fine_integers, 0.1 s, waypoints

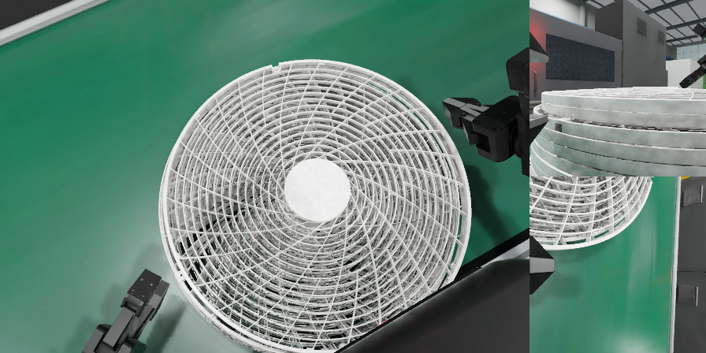R 343 -375 152, 77 7 -64, 9 -100 1, 0. L 320 144 138, 57 -82 -1, -1 1 -100, 51. Camera 167 50 836, 30 -16 -94, -47 -88 0
34302,-37500,15157,-28089,-1359,-13200,0,31961,14353,13801,-5921,18834,-18692,5070

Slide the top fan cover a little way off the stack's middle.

34091,-36470,13794,-27981,-1666,-13086,0,31992,13401,13784,-5934,18756,-18680,4968
